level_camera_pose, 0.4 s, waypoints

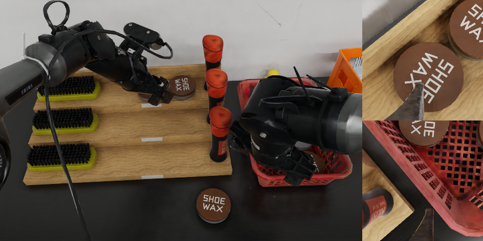R 137 464 306, 18 93 31, 77 6 -63, 76. L -80 445 485, 38 83 42, 75 -1 -66, 82. Camera 569, -3 75 66, 100 4 0
R534616327518593531577506437076 L480611371538583542575499434082

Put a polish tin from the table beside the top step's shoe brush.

R559622354510599511560503420076 L497615336531586540578501437082
